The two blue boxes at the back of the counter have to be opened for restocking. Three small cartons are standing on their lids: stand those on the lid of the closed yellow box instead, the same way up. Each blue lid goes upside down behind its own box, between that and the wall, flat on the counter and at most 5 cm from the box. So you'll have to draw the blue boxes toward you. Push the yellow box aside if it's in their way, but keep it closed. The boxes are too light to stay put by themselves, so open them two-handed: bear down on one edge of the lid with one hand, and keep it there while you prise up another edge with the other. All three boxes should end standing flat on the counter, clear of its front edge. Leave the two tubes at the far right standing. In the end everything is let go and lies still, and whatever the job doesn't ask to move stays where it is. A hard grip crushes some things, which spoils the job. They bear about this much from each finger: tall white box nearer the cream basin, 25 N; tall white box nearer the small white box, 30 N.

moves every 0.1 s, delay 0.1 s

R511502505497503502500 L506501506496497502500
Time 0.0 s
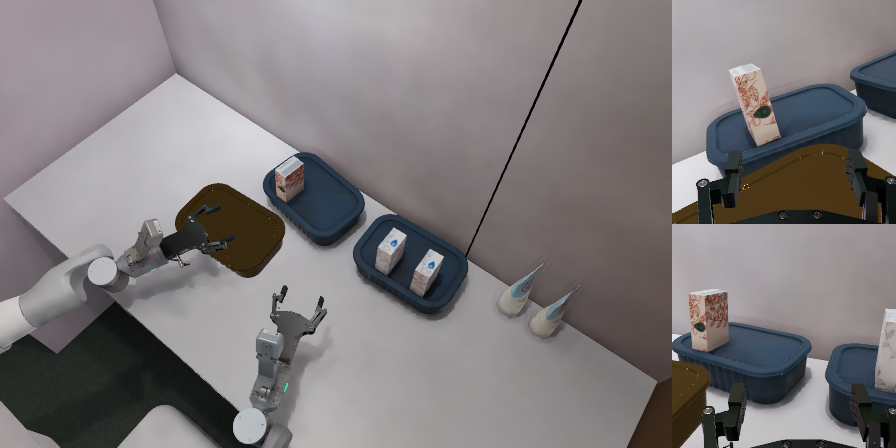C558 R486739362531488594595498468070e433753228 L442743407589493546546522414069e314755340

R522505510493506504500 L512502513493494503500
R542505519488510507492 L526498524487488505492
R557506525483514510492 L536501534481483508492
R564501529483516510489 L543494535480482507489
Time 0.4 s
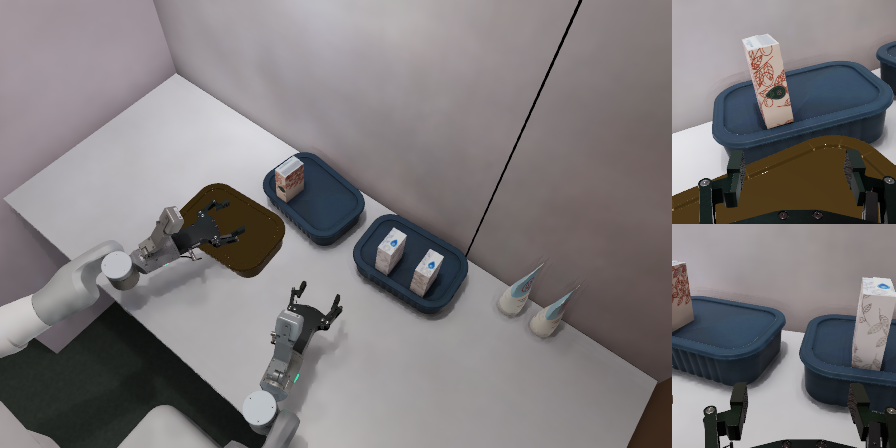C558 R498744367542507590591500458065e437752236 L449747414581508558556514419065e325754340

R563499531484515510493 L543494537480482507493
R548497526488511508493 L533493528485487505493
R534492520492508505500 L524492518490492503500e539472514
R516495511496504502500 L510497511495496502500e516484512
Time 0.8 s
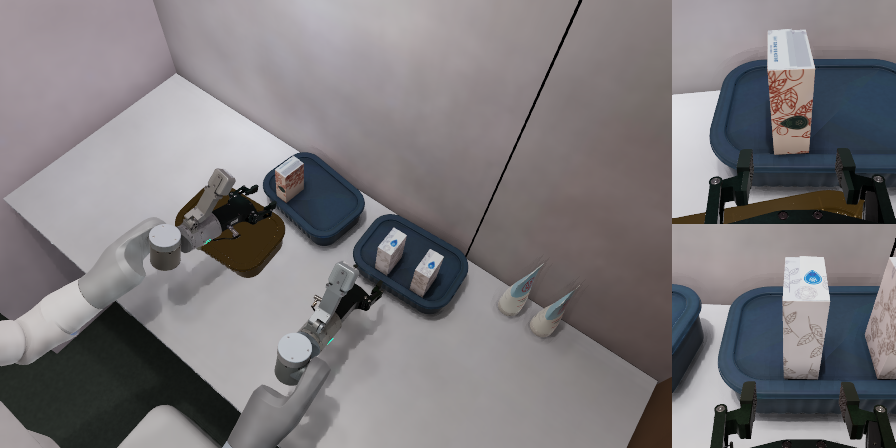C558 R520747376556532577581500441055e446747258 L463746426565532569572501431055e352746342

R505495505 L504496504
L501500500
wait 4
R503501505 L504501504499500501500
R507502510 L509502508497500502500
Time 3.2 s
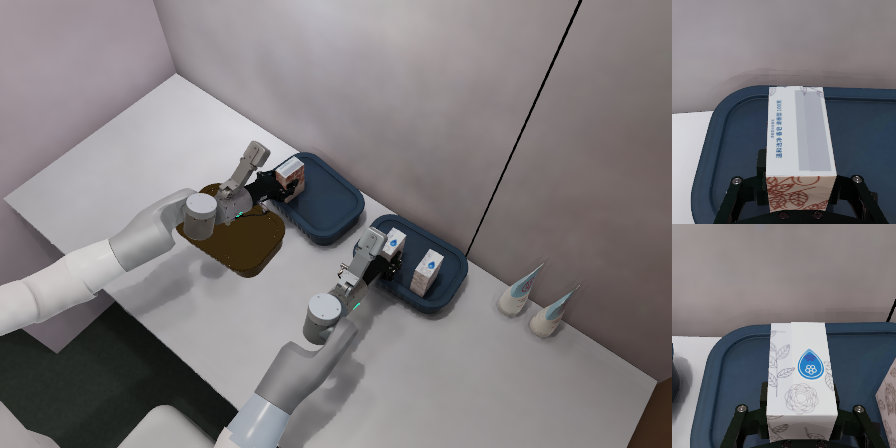C558 R532747391557534575580500440032e454733274 L476747440563539567573500432032e366724354

R500500500500500500504 L499500500500500500504
hold
hold
hold
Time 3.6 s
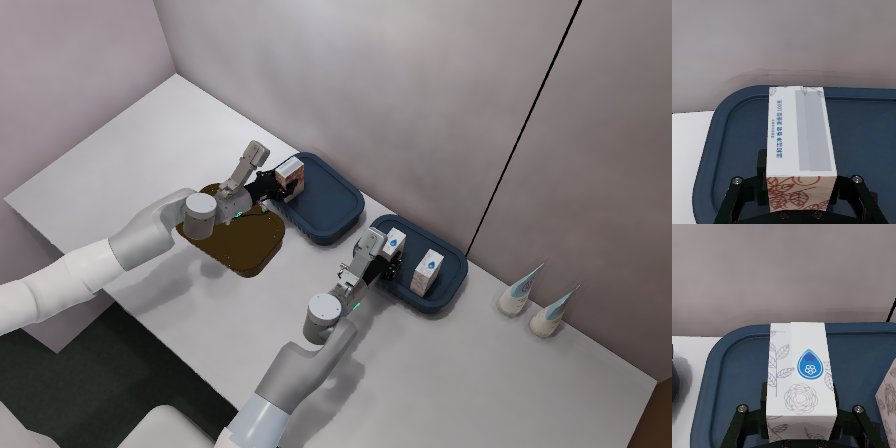C558 R532747391557534575580500440031e454733274 L476747440563539567573500432031e365724355

hold
R500495500 L500495500
R500489500 L500490500
R490481503 L491483498500499499500
R480476505501499500500 L481478497501498499500
R456485512501496500500 L460488492501496499500
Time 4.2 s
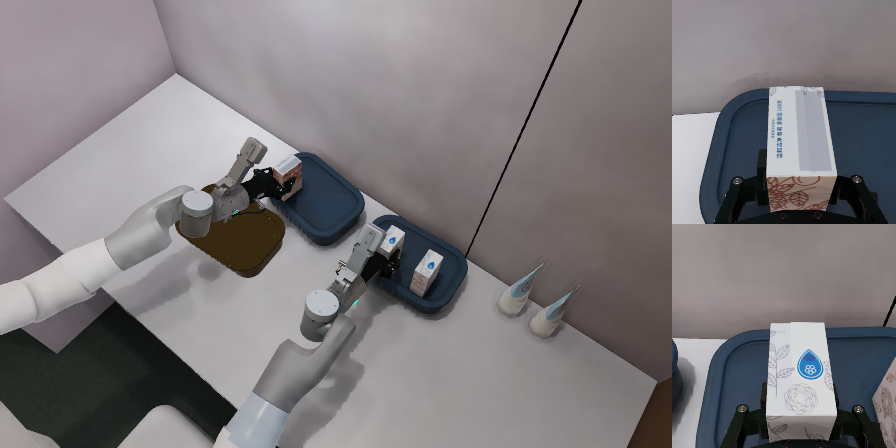C558 R529742392556535575580500440031e452734274 L472742439562539568574501433031e360729355

R440496515501495500500 L445499487501495498500e450541499
R429503518500493500500 L437506485501495498500e444541495
R430503517500494500500e482513497 L437506484502496500500
R431502516501494501500e484510498 L438503483502496498500
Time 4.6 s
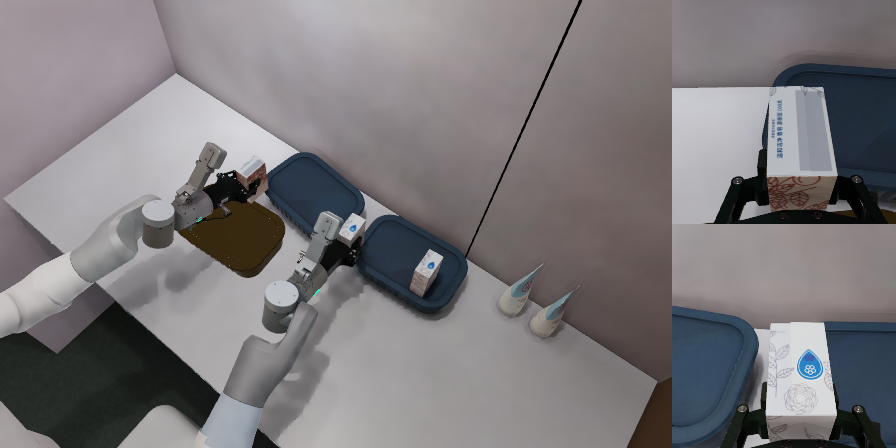C558 R507741397552534578584500445031e446739274 L452741434558537573578500438031e345741354

R431502516500494500500 L438503484502495498500
R432502516500494500500 L453505488501496499500
R429501518501494500500 L468504491500497500500
R432501516501495501500e485503506 L484501496
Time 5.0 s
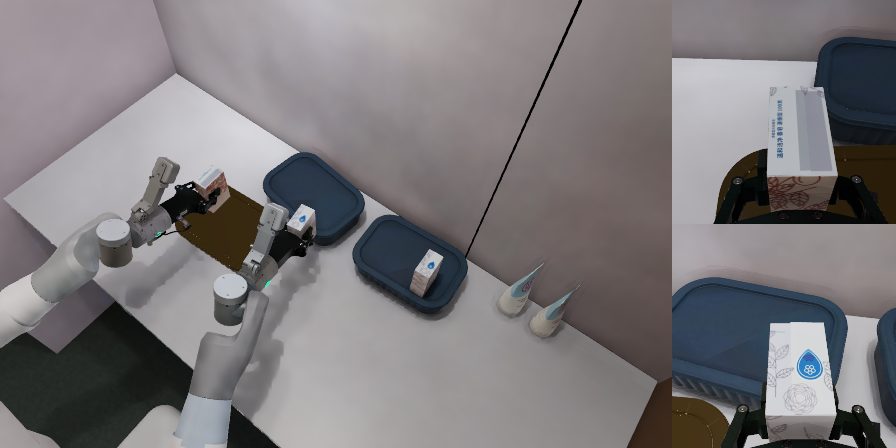C558 R481742403546534582587499452031e438742275 L431742429554534577582500442031e329750348

R431500516500494501500e489500507 L495500499
R450497512500495499500 L499499501
R464495510501497500500
R483498505
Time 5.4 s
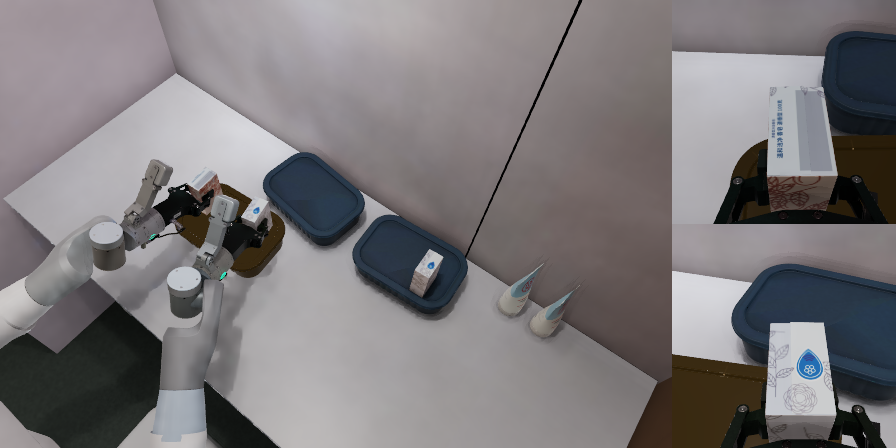C558 R458742409540535585590500457031e433743277 L428743428553534577582500443031e327751347

R492499502e505498501
Re508498499
R503497500
R502497501
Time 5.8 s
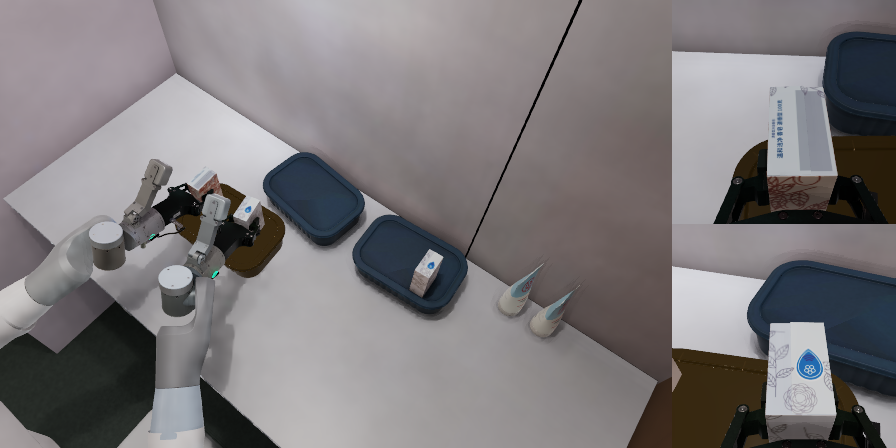C558 R455743409539535585591500458031e433742278 L428742428553534577582500443031e327751347

R501497501
hold
hold
hold
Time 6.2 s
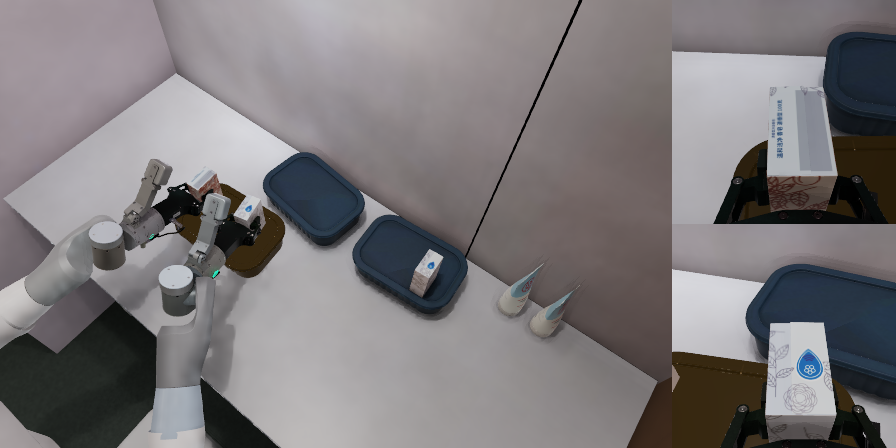C558 R455742409540534585591500458031e433742278 L428742428553534577582500443031e326751347

hold
R500508500 L500508500
R500516500 L500516500
R499519499 L500519499
R500515498e514498496 L500515499
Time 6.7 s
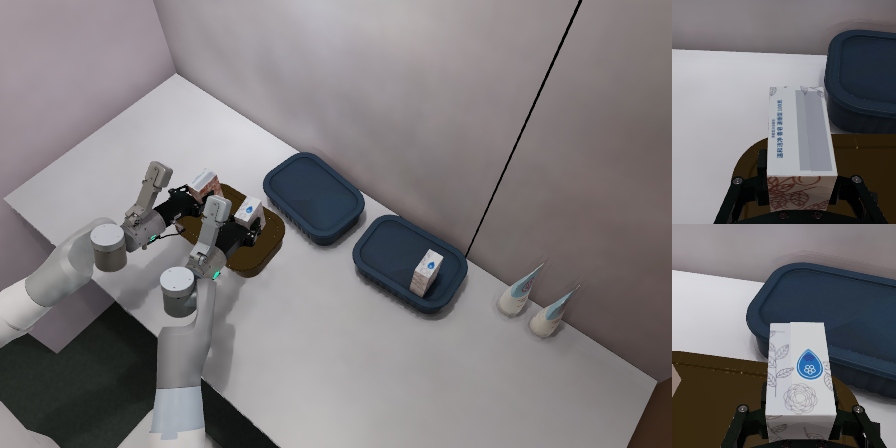C558 R455745410540534585591501458031e434742277 L428745429553534577582500443031e326752346

R500508499499500500516e518495497 L500507499500500500516
R503502499500500498516 L500504499500500500516
R503501499500500498512 L501503499500501500512
R501503499 L501503499
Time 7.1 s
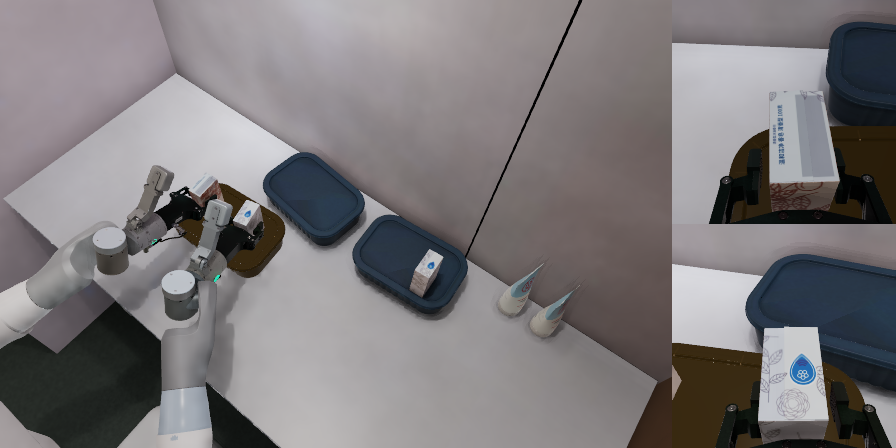C558 R455747410540534585591501458044e438742276 L428747429554534577582500443045e325752346

R501503499 L500503499
R501502500 L500503499
R500502500 L500502499
hold
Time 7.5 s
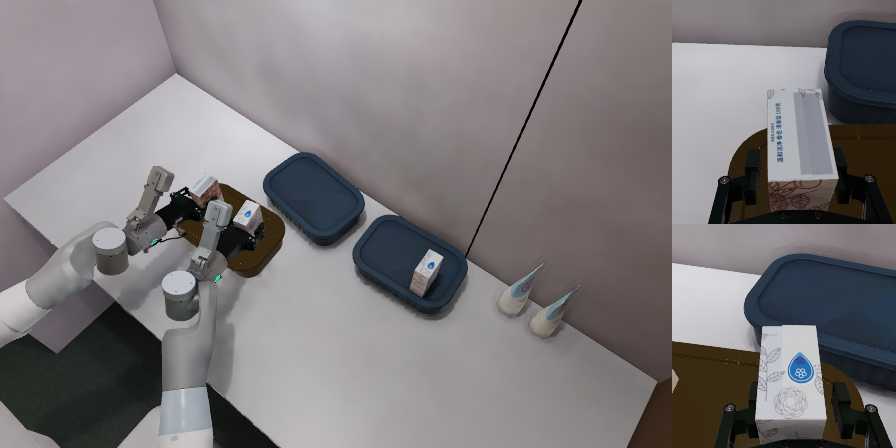C558 R455747409540534585591500458046e438742276 L428748428554534577582500443046e324752345

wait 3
R498500497 L496499494
R495500495 L492499488
R488498481500500500507 L483498478499499499500
R482498469500500501507e506511476 L477497470498498498500
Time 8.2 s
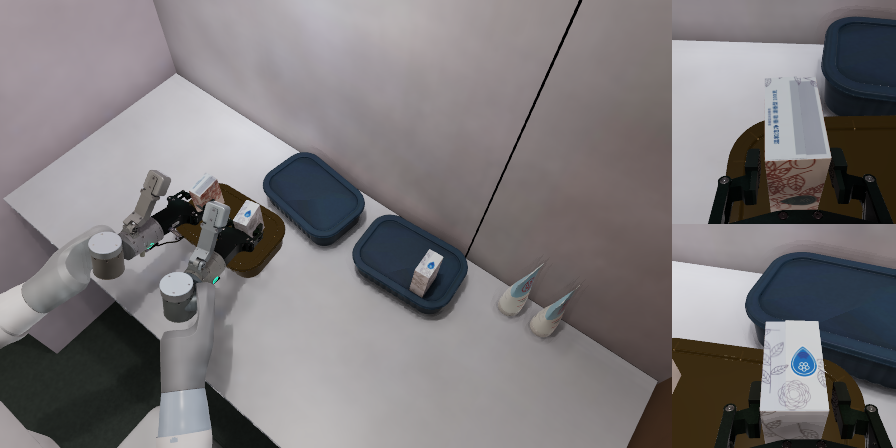C558 R454747408540534585591499458047e438743274 L426748425554534577582500443046e322753343

R490498463500500501505e512511470 L476497475493496491494
R502498462 L477497483488494485494
R528499467500502500500 L476497493483490479487
R547501473500504500500 L477497497481488475487
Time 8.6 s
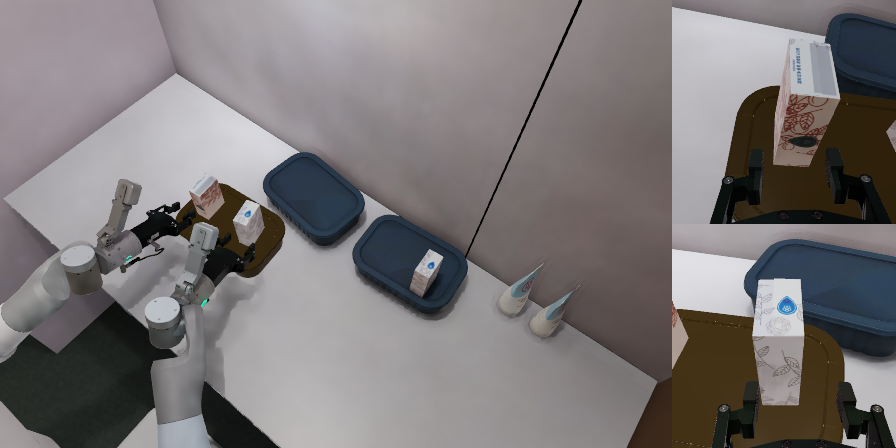C558 R452746394540534585591500458052e442746264 L417746416554535576584480449040e318758333

R562500476500505500500 L477498500480488474487
R562500478500504500500 L478498500480488475487
R565499478500505500500 L477497501480487475487
R564498478500505500500 L478497500480488475487e508502479
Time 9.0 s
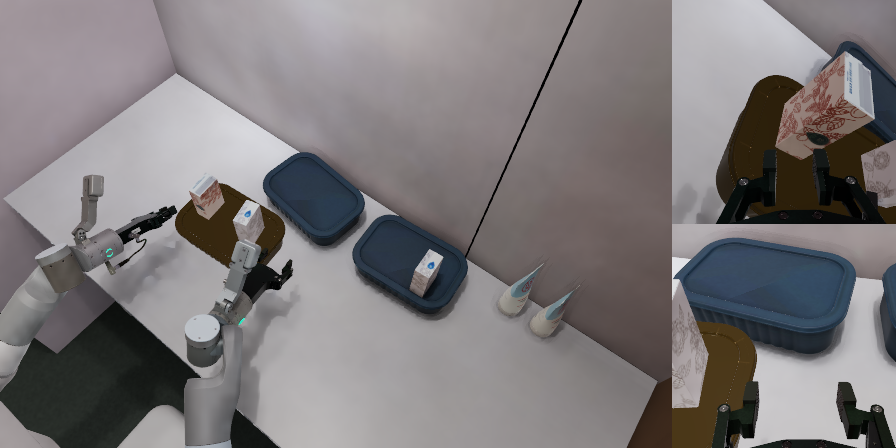C558 R474746385544535583588500453052e450745254 L409745415555537575575439474022e323761319

R564497478500505499500 L483499500485491482489e496501492
R564498478500505499500 L487499502492494489491
R564498478501505499500 L494499501496497494493
R566497478501505499500 L497500500498499498495e487500509
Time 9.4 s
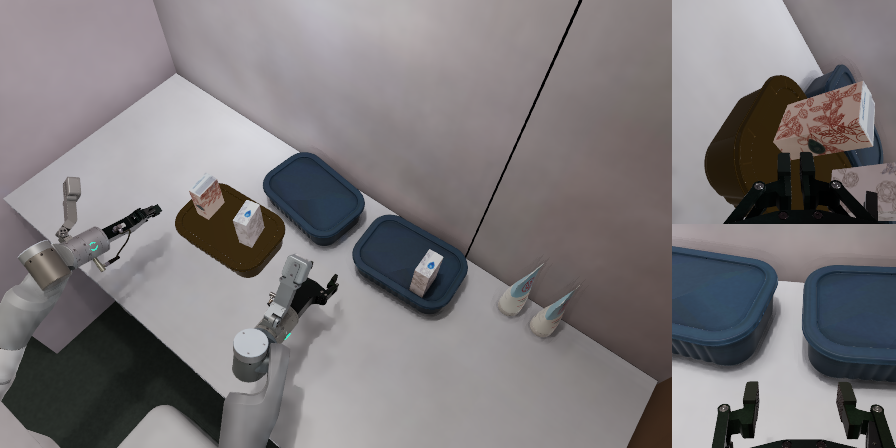C558 R498746377548534581586500449052e458741247 L403744415556537574560420495004e324762314

R565498478500505500500 Le482499514
R565497478500505500500
R564496480500504500500
R564496482500504499500
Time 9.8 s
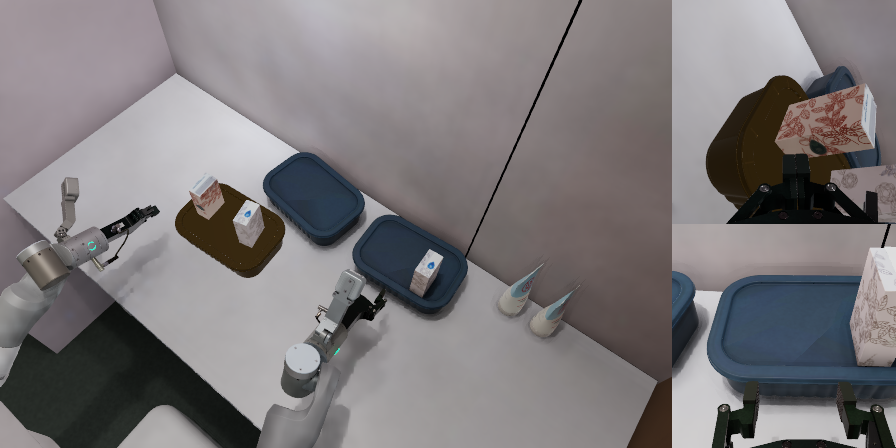C558 R526747368552535578583500444052e465735243 L403744415556538574559420496000e320762317

R550496489e509490505 Le489498510
R535496494 Le487498511
R515497500
R505497501
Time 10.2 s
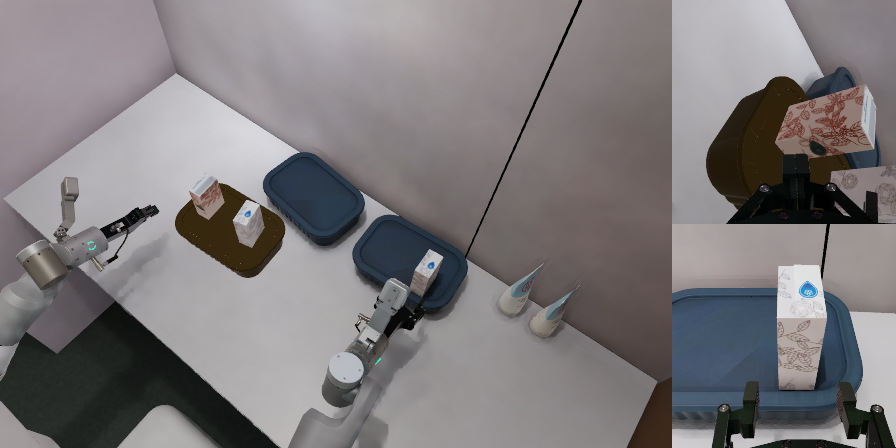C558 R540746364555535576581499442052e469731243 L403744416556538574559420496000e318761319

R500498501
R499499501
hold
hold
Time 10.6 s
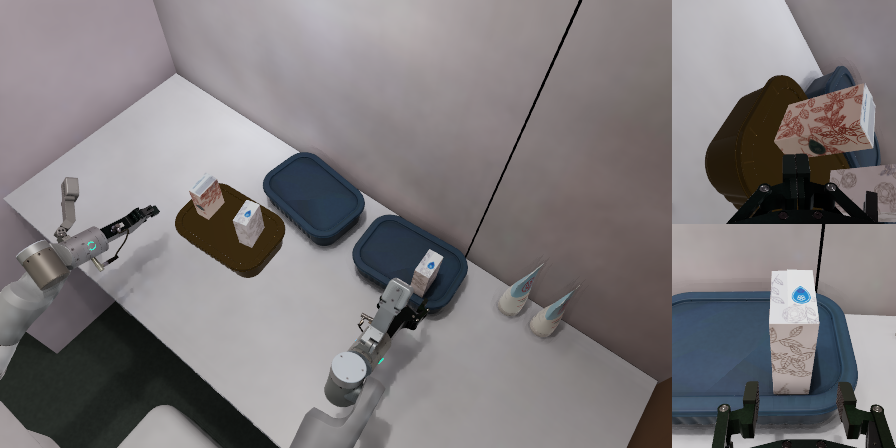C558 R541746364555534576581499442052e469731244 L403744415556538574559420496000e318761319

hold
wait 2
R503501506
R507502511
R511503518
